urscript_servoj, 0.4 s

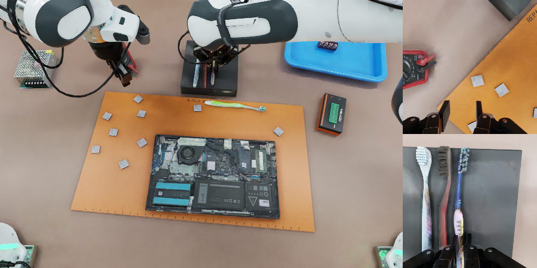R joints 53 50 -14 -77 14 125 36, 540 -24 57, 0 0 -100, 0 -100 0, 14. L joints -39 13 6 -130 0 143 19, 460 246 102, 0 0 -100, -78 -63 0, 40. Camera -8 8 709, 43 1 -90, 2 -100 0
servoj([0.9204, 0.8725, -0.2521, -1.3398, 0.2408, 2.1896, 0.6348]) # right
rq_move(216) # right
servoj([-0.6845, 0.2325, 0.1089, -2.2614, -0.0076, 2.5002, 0.3271]) # left
rq_move(140) # left

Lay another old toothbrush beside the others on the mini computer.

servoj([0.9225, 0.8630, -0.2530, -1.3545, 0.2392, 2.1932, 0.6334]) # right
rq_move(254) # right
servoj([-0.6844, 0.2395, 0.1090, -2.2568, -0.0074, 2.5009, 0.3277]) # left
rq_move(139) # left
